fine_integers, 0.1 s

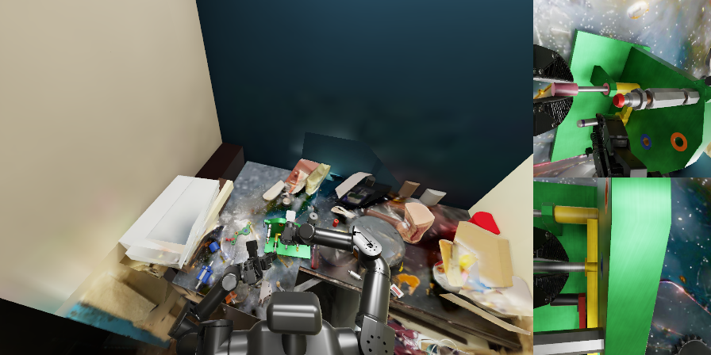R 510 -44 68, 28 -3 -96, -17 -99 -1, 12. L 439 37 73, 63 -47 -62, -14 -85 50, 16. Camera -75 76 1192, 70 -1 -71, -2 -100 0
50961,-4415,6837,30875,-2642,4495,1206,43887,3683,7316,24232,676,9279,1572

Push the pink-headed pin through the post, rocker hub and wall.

50962,-4407,6839,30893,-2643,4486,0,44330,3666,7412,24202,691,9337,0
